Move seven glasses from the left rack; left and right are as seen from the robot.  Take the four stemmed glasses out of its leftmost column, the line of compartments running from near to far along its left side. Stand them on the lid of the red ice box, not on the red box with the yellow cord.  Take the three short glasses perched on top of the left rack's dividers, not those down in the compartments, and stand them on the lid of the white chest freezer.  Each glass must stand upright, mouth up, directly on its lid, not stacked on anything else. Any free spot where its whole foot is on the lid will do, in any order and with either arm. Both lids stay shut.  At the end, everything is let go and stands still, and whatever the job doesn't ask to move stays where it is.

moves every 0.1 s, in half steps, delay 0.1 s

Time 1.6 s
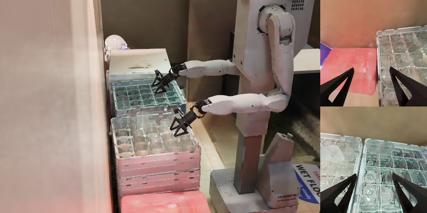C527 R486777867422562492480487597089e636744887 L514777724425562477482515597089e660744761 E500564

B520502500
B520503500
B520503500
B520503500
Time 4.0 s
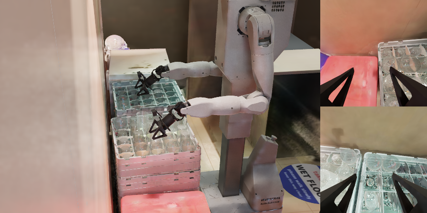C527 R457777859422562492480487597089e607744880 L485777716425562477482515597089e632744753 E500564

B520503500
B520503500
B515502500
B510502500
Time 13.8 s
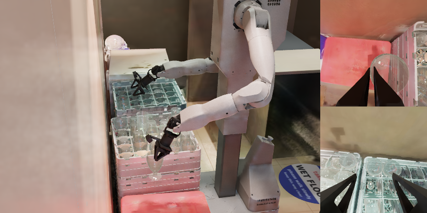C527 R451776858422562492480487597089e601736877 L493793678454587483478507597009e617701681 E500564

L549562466500484498491
L547562464498484498491
L548562460498484500491
L547558464500484500491
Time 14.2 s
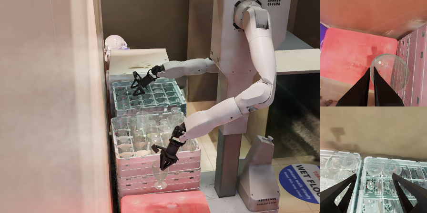C527 R451776858422562492480487597089e601736877 L500803672456587479468507594009e620703684 E500564

L549560464500484498491
L551564465501484496491
R500504500 L547560464498484498491
L545560465498486498491
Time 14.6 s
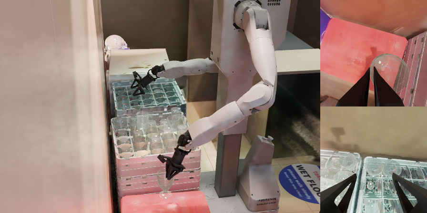C527 R451776858422562492480487597089e601736877 L508813665459587474458507590009e622706686 E500564

R502504500 L544562469500486498491
L539568475500488500492e498534534
L533568477500490500491e493536537
L526554492500494498491
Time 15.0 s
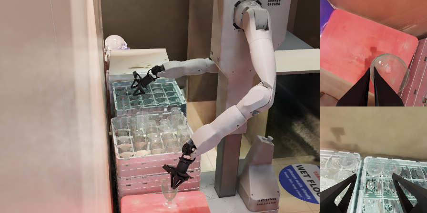C527 R451776858422562492480487597089e601736877 L515823658461587470450507586009e621710691 E500564

L518548501
L504542499500498500491
L502536488
L506530491
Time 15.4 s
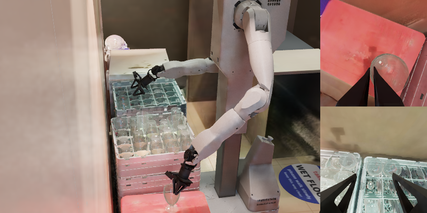C527 R451776858422562492480487597089e601736877 L517832659462588471448506585009e619714696 E500564

L505520497
L502518498
L503520496
L503520494
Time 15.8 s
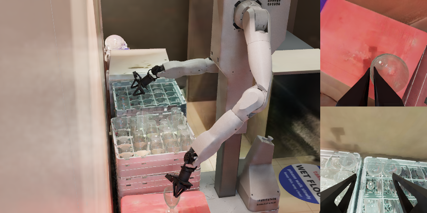C527 R451776858422562492480487597089e601736877 L517835659462588470448506585009e616716698 E500564

R500504500 L505522497
L505518497
L503514496
L500516498
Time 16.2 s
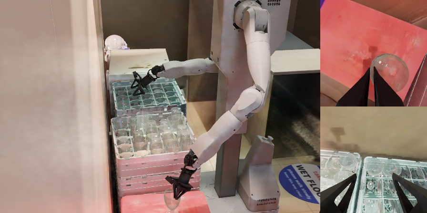C527 R451776858422562492480487597089e601736877 L518838658462588470448507585009e614717699 E500564

L503512494498498500524
L503508494498498500524
L507506497500500498519
L511510498
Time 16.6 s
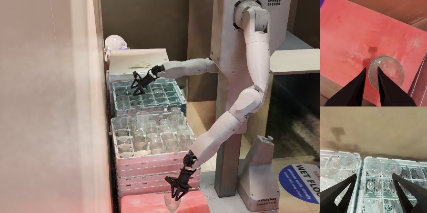C527 R451776858422562492480487597089e601736877 L516838658461587470447506585029e613717700 E500564

L513510498
R500504500 L513510498
L511510498
L509508497
L507506497
L504506499
